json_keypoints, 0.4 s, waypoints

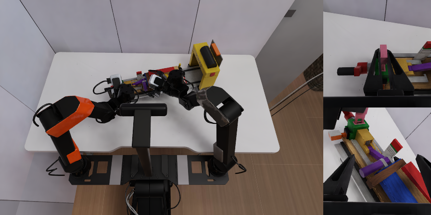R 354 15 136, 50 82 -28, 84 -38 39, 97. L 353 142 140, 94 21 -28, 23 -97 4, 10. Camera -178 -37 896, 46 -2 -89, -1 -100 2
{"right": {"points": [294.4, -83.4, 169.5, 305.6, 37.2, 113.5, 403.3, -7.0, 159.4]}, "left": {"points": [240.5, 117.4, 173.3, 356.3, 128.0, 140.4, 349.6, 156.8, 139.3]}}

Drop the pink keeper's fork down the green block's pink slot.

{"right": {"points": [294.3, -83.5, 169.5, 305.7, 37.2, 113.6, 403.4, -7.2, 159.6]}, "left": {"points": [241.1, 117.9, 168.8, 355.6, 132.6, 134.6, 351.2, 152.1, 134.0]}}
